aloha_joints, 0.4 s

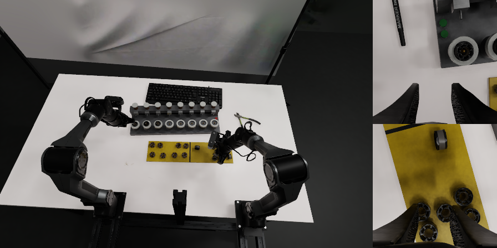R joints 16 95 -42 30 34 -84, 266 -158 70, 11 33 -94, 97 -26 2, 34. L joints 0 92 -60 -2 50 3, 339 301 139, 25 -1 -97, -4 -100 0, 33. Camera -131 -20 983, 50 1 -86, 6 -100 2
[-0.007, 1.613, -1.056, -0.041, 0.877, 0.058, 0.34, 0.278, 1.659, -0.740, 0.515, 0.594, -1.466, 0.34]

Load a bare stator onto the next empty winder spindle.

[-0.007, 1.613, -1.056, -0.041, 0.877, 0.058, 0.33, 0.197, 1.651, -0.674, 0.582, 0.577, -1.623, 0.33]
